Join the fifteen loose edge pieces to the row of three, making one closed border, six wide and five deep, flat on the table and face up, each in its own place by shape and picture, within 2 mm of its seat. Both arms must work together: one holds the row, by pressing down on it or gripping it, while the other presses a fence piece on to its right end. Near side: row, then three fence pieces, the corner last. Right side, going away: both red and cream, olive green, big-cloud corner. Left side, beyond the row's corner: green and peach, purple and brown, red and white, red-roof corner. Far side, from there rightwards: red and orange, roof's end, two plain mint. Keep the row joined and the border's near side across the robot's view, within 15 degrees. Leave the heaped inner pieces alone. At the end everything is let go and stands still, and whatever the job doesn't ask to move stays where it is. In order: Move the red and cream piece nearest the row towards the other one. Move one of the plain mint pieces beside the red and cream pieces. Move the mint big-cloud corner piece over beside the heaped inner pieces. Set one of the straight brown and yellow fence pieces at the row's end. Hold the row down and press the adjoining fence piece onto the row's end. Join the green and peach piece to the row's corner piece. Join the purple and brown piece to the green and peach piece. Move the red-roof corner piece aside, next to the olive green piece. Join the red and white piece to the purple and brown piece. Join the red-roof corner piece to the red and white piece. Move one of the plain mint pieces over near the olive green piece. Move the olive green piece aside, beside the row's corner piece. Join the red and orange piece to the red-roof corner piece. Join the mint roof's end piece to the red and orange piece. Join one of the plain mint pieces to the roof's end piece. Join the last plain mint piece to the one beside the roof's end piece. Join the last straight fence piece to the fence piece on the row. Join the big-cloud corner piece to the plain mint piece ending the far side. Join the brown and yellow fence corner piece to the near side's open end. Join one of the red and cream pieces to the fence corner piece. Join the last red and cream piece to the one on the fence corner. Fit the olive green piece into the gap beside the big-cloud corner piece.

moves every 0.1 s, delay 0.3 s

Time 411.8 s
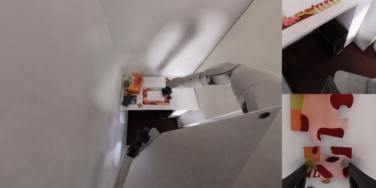C564 R568744364502600501401502487052e614602321 L510701264548562562579501439000e460634129 E462565

R505487506
R506483502500504500500
R509481497500508500500
R506490497501507501500
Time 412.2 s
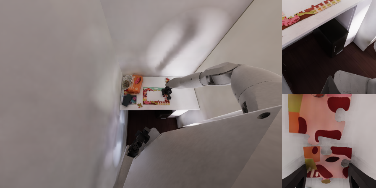C564 R568744363501600500401501487052e615601321 L510701264548562562579501439000e460634129 E462565

R504499499501505500500
R504505498500504500500
R500506497500504501500
R500504499500504500500
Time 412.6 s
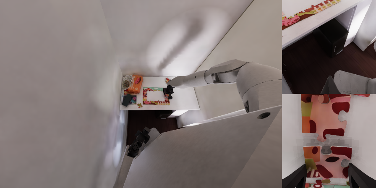C564 R571739362502600501400502495052e619598321 L510701264548562562579501439000e460634129 E462565

hold
R499498504
R498497505
R499498504
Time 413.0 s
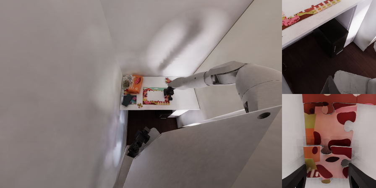C564 R572742360502600500400502499052e619599320 L510701264548562562579501439000e460634129 E462565

R499497504
R498497504
R499498503
R499499502
hold
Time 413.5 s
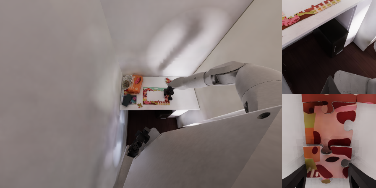C564 R572742360502600500400502500052e619599320 L510701264548562562579501439000e460634129 E462565

hold
hold
hold
R500502500
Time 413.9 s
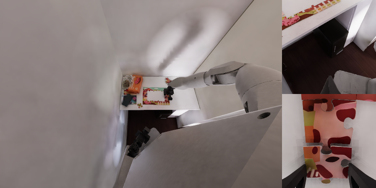C564 R572742361502600500400502500052e619599320 L510701264548562562579501439000e460634129 E462565

R500505500
R499505500500501500500
R498503498
R499501498
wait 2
